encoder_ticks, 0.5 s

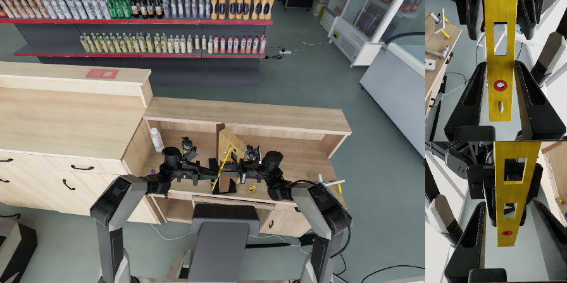R joints 27 107 -57 -54 61 22, 332 -27 400, 6 100 4, 90 -4 -44, 39. L joints -28 111 -64 -38 -63 -11, 322 3 377, -4 -100 -5, -89 2 45, 23. Camera -59 5 1013, 65 1 -76, 1 -100 0
2352,3260,1399,1434,2740,2302,39,1724,3308,1321,1619,1328,1921,23

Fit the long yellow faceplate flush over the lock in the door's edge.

2354,3262,1397,1436,2738,2300,20,1724,3308,1321,1618,1327,1921,0
